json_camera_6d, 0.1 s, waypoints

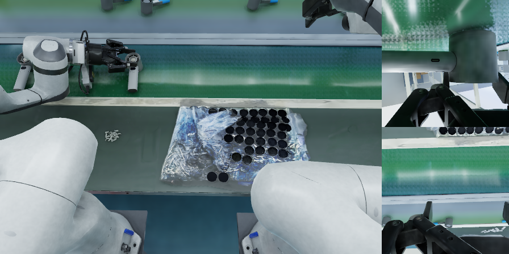R 278 -206 523, 0 11 99, -100 -5 0, 88. L -214 -259 971, 91 -1 40, -20 -88 43, 58. Camera 717, -1 -56 -83
{"right": {"position": [0.278, -0.206, 0.523], "rotation": [-0.046, 0.993, -0.108, -0.999, -0.046, 0.003], "gripper": 0.088}, "left": {"position": [-0.214, -0.259, 0.971], "rotation": [-0.350, 0.473, 0.808, -0.202, -0.881, 0.428], "gripper": 0.058}}

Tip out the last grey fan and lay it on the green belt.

{"right": {"position": [0.278, -0.206, 0.523], "rotation": [-0.046, 0.993, -0.109, -0.999, -0.046, 0.003], "gripper": 0.088}, "left": {"position": [-0.216, -0.267, 0.972], "rotation": [-0.393, 0.437, 0.809, -0.202, -0.899, 0.387], "gripper": 0.018}}
